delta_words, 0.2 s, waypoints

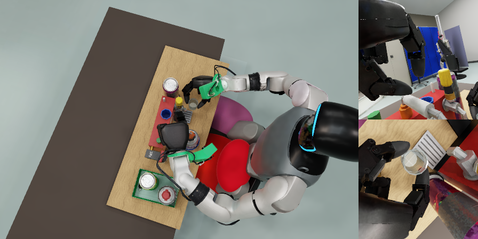R 51 1042 339, -28 72 -64, -92 -1 40, 35, tips 3 64 133, 0 109 127, -42 41 60. L -19 902 223, -29 78 55, -21 51 -83, 20, tips 5 -71 129, 2 -99 124, -42 -41 59. Camera 1110, 0 97 26, 100 0 0

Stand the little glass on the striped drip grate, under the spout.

R left 13 up 4 near 22 tipnear 1 cw 21 close 35m500500500 L right 0 tipaway 0 open 7t500499500i500501500
